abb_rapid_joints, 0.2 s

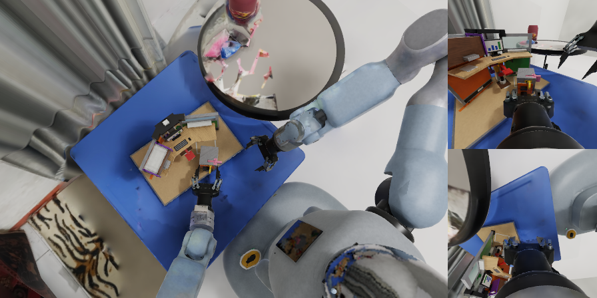R joints 35 28 -111 124 -117 21 -3, 300 -123 111, 19 45 -87, -93 38 0, 76. L joints 24 -41 63 -101 -48 -4 -16, 395 -9 53, 54 -67 -50, -78 -63 0, 60. Camera 267 52 1304, 10 -11 -99, -73 -69 0
T_ROB_R: MoveAbsJ [35.1,27.6,-111.4,124.4,-116.6,21.1,-3.1], vmax, fine, tool0;
T_ROB_R: g_MoveTo 76.2;
T_ROB_L: MoveAbsJ [24.3,-41.0,62.8,-100.8,-47.8,-3.9,-15.7], vmax, fine, tool0;
T_ROB_L: g_MoveTo 60.0;

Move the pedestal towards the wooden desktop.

T_ROB_R: g_MoveTo 77.3;
T_ROB_L: MoveAbsJ [25.0,-45.3,61.3,-99.5,-49.7,-2.3,-20.9], vmax, fine, tool0;
T_ROB_L: g_MoveTo 18.7;
